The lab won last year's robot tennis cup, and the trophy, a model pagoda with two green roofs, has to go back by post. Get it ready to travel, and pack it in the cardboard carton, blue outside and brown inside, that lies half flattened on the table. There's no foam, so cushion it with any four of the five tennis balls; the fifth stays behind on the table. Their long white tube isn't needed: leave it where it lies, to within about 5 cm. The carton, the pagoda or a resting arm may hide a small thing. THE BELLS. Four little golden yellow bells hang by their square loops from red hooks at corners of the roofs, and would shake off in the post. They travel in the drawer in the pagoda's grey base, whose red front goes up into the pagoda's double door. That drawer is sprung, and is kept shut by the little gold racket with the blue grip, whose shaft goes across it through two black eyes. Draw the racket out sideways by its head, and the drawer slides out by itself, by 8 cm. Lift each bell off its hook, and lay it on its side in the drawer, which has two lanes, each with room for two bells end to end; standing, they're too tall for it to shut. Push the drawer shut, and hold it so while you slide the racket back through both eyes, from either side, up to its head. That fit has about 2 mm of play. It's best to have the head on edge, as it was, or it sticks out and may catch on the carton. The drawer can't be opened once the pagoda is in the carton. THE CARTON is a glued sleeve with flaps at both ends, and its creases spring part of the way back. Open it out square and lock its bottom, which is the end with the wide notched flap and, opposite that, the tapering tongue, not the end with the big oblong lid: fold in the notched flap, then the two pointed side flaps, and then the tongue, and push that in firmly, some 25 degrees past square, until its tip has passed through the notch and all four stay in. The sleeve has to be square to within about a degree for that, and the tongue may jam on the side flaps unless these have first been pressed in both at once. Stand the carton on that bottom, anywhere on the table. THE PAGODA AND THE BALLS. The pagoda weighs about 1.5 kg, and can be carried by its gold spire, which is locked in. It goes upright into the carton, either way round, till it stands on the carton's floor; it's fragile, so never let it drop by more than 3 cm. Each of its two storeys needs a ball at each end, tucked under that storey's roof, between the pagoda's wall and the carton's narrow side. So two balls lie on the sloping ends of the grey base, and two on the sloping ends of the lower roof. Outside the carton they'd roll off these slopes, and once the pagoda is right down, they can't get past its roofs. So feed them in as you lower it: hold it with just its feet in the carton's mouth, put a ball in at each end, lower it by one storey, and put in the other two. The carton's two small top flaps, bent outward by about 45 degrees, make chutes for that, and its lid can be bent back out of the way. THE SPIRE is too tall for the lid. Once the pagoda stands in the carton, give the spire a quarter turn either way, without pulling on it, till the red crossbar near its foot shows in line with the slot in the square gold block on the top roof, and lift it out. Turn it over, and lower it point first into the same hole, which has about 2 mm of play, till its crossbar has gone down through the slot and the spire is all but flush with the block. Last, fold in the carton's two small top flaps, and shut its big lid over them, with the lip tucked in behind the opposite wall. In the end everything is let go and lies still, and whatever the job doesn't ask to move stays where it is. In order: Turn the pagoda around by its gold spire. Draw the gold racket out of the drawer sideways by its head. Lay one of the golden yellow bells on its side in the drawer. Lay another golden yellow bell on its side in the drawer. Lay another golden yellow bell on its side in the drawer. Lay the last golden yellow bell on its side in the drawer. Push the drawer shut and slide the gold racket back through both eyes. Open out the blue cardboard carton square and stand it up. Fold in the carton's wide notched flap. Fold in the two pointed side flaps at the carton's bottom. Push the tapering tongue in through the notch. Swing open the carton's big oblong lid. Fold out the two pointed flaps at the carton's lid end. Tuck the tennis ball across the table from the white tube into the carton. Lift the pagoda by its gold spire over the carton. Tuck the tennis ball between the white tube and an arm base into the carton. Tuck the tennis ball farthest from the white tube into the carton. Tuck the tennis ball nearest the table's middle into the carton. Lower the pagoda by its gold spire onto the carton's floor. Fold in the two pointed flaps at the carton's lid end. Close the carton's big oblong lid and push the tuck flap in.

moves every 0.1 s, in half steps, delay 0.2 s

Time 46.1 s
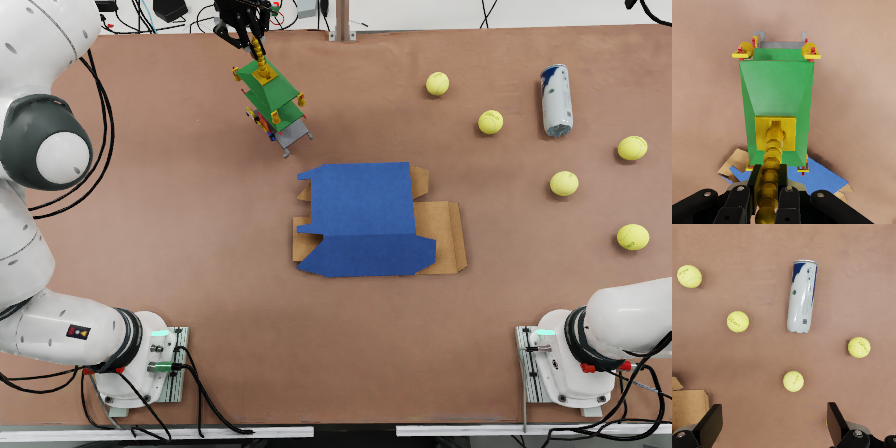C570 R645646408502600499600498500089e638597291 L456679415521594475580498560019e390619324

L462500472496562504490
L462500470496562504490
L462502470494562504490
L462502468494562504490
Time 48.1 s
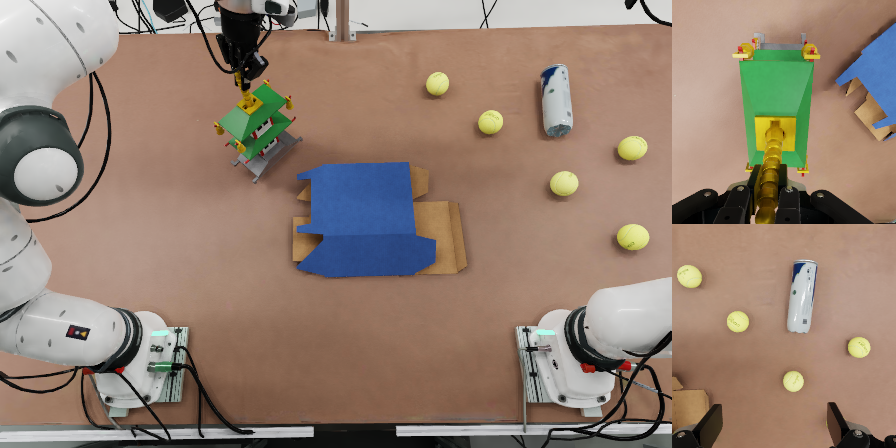C570 R645646408502600499600498500089e638597291 L447685398481595476571497430019e392614319

L450504460502564512490
L450504462502566514490
L448504462502566514490
L450502464502564514490
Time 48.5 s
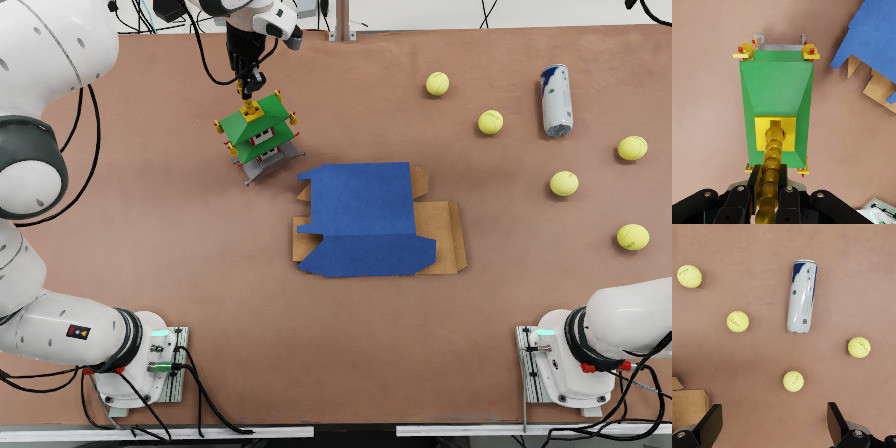C570 R645646408502600499600498500089e638597291 L447688395476596483549497413019e392610313

L450502470502556514490
L450502474502548514490
L448502482502534514490
L448500490502522514490
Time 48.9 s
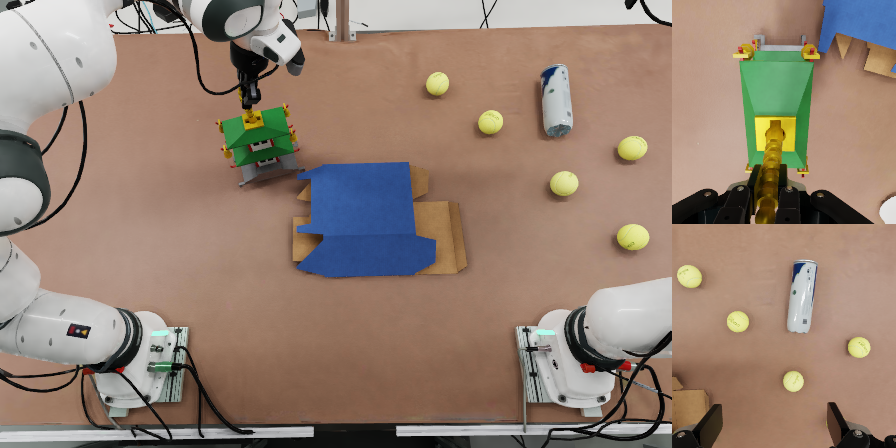C570 R645646408502600499600498500089e638597291 L447691391473596491525498403019e390606307

L450500494502516514490
L452500498502514514490
L454500498502512514490
L454500498502512514490
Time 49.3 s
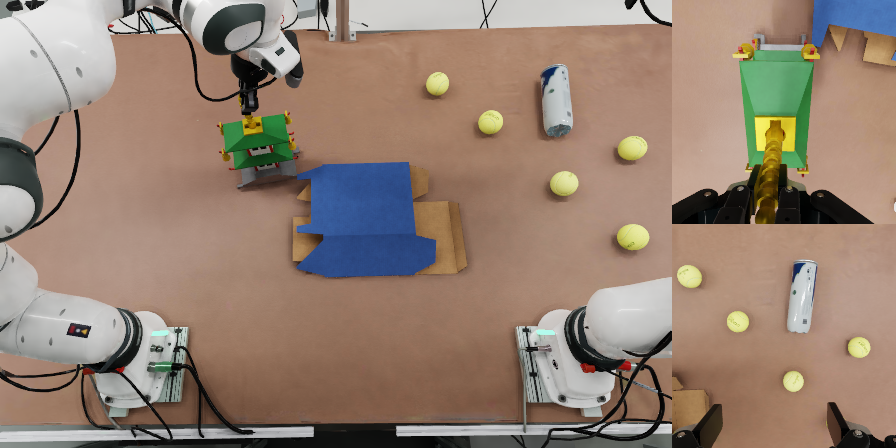C570 R645646408502600499600498500089e638597291 L447694389472596493518498402019e390605305

L454506498502512514490
L454510498502512514490
L454510498502512514490
L454510498502512514490
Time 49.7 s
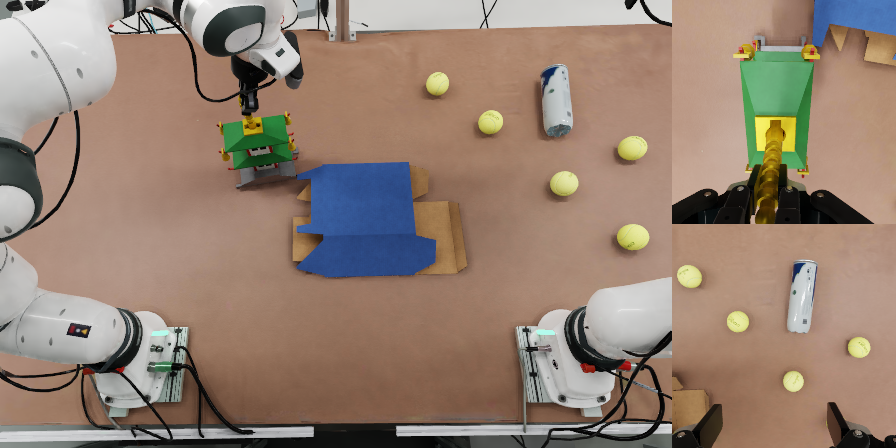C570 R645646408502600499600498500089e638597291 L447694389472596494517499402019e390605305

L454510500500510514490
L454510500500510514490
L454510500500510514490
L454510500500510514490
